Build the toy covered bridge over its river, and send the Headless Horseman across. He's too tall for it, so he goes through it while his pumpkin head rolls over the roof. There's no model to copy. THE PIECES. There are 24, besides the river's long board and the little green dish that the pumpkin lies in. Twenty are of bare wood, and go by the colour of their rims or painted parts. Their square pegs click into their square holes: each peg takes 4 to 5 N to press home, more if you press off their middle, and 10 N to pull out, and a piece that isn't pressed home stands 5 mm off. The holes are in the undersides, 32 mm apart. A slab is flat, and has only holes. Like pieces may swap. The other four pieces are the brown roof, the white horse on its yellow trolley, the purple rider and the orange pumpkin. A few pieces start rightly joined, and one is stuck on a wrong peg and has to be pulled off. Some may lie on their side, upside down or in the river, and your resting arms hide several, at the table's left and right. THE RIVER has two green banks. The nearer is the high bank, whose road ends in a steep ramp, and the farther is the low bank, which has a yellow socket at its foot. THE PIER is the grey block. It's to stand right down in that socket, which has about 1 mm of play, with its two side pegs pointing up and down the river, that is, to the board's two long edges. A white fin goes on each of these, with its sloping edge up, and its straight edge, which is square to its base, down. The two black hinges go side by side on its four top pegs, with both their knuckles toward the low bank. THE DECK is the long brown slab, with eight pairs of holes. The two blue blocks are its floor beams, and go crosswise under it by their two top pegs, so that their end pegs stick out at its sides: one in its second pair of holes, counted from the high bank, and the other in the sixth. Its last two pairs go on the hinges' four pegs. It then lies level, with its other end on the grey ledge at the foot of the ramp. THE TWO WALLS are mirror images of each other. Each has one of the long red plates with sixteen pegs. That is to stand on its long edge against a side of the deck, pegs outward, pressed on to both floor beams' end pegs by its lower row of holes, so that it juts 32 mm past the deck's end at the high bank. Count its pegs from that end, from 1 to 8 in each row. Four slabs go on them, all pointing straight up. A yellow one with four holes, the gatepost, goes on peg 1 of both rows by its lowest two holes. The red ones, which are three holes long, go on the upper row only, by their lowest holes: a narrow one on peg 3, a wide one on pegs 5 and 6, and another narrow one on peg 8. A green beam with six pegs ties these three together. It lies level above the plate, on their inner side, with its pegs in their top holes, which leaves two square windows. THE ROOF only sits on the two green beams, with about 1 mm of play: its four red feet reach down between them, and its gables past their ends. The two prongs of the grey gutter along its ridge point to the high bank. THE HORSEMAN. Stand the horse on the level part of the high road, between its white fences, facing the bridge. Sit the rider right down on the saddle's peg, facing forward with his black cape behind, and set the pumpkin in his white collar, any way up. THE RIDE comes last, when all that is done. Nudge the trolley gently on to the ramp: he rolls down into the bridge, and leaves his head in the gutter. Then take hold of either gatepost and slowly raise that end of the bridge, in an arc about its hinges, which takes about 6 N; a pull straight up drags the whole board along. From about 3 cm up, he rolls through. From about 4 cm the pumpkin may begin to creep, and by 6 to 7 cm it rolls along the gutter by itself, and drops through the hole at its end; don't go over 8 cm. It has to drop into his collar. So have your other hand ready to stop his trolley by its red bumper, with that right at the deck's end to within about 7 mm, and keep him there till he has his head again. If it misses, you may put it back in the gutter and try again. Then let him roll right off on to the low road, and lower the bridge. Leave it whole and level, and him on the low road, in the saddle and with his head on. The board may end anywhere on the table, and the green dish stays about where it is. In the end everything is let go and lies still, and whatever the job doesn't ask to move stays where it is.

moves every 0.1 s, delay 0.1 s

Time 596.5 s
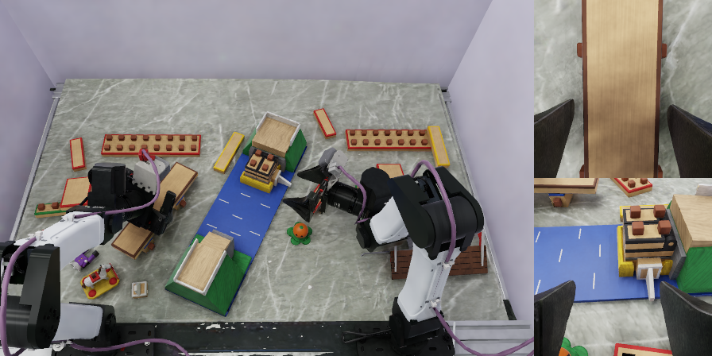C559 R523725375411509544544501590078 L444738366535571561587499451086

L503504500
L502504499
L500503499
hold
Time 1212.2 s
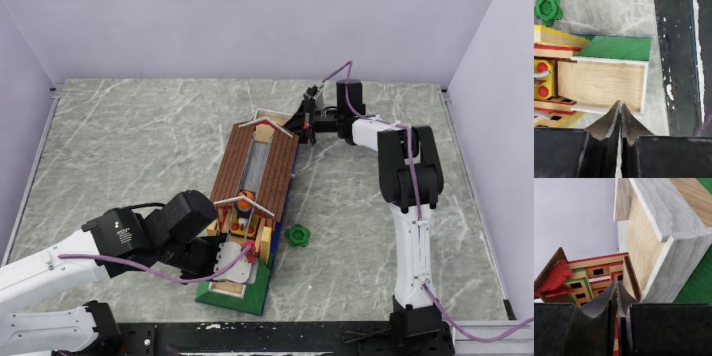C559 R513721410403522512521598496000 L491704316564577501483515403000

hold
R501500502 L498491503499492504534
R502501503 L495482506498484507534
R502501503 L498471509497477509527
R501502502 L501471511496473510500
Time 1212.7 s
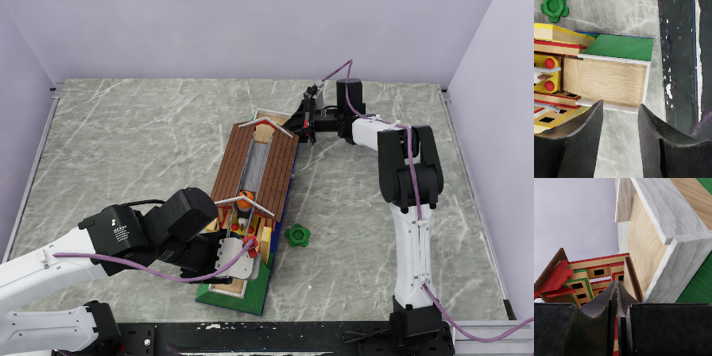C559 R513721411403522512521598497000 L492696317563577507492516402033

R502503500 L501478511496470510500
R502502500 L501483511496468510500
R502501500 L501489512497466508500
R502501500 L502491514499466506500
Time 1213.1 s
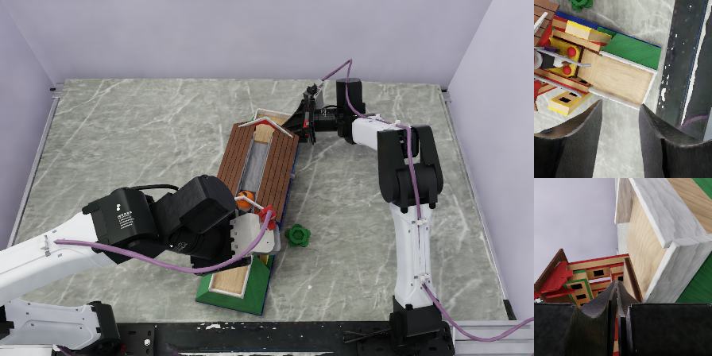C559 R513721411403522512522598497000 L495687318556581518513513402033

L503495514501465504500
L504498515502465503500
L505499515503466500500
L506501517505467499500
